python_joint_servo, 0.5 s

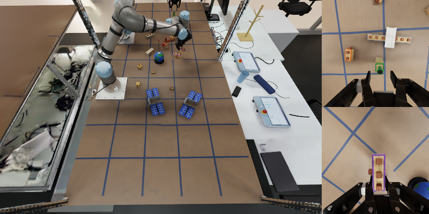R joints 114 -50 73 -113 -90 72, 621 41 100, 0 0 -100, -75 -66 0, 32. L joints -54 -113 -90 -66 91 127, 591 635 165, 0 1 -100, -100 3 0, 55. Camera 434 -1131 991, -1 49 -87, 100 -1 -1
right.servo_j([1.990, -0.881, 1.274, -1.968, -1.570, 1.264])
right.gripper.move(0.032)
left.servo_j([-0.948, -1.980, -1.568, -1.146, 1.591, 2.218])
left.gripper.move(0.055)

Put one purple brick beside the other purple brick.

right.servo_j([2.082, -0.829, 1.143, -1.884, -1.573, 0.889])
right.gripper.move(0.000)
